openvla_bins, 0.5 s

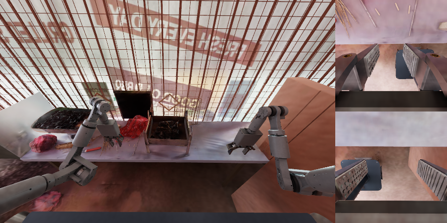R 424 257 672, 0 79 61, 100 0 -1, 81. L -327 210 697, 0 79 62, 100 1 -1, 41. Base. Camera 747, 0 -79 -61

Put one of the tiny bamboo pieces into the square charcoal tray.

128 128 128 128 128 128 255 128 128 128 128 128 128 128 147 123 128
